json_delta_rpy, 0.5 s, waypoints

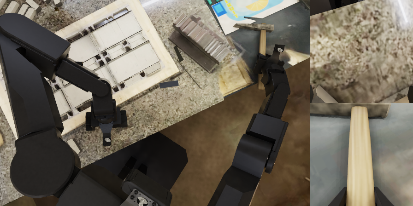R 720 -165 -8, 69 37 -62, 48 -88 1, 26. L 106 203 60, -38 -11 -92, -63 76 17, 97. Camera 207 55 864, 9 6 -99, 56 -83 0

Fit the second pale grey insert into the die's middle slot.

{"right": {"position": {"x": -0.9, "y": -2.0, "z": -1.9}, "rotation": {"roll": 0.2, "pitch": 0.3, "yaw": -0.1}, "grip": 0.00}, "left": {"position": {"x": 53.0, "y": -11.2, "z": -11.0}, "rotation": {"roll": -17.0, "pitch": 9.4, "yaw": -39.2}}}
